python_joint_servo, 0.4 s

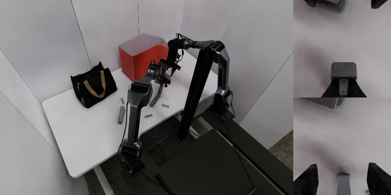R joints 10 109 -82 7 68 77, 356 -191 125, -3 13 -99, -92 -40 -2, 49. L joints -51 122 -95 -7 41 19, 319 -110 108, 18 -41 -90, -91 -41 1, 8. Camera -331 437 992, 53 -35 -78, -55 -84 0
right.servo_j([0.181, 1.908, -1.429, 0.128, 1.184, 1.347])
right.gripper.move(0.049)
left.servo_j([-0.895, 2.124, -1.666, -0.131, 0.720, 0.339])
left.gripper.move(0.008)

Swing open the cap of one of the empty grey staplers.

right.servo_j([0.179, 1.902, -1.414, 0.162, 1.178, 1.329])
left.servo_j([-0.886, 2.063, -1.459, -0.160, 0.588, 0.380])
left.gripper.move(0.015)
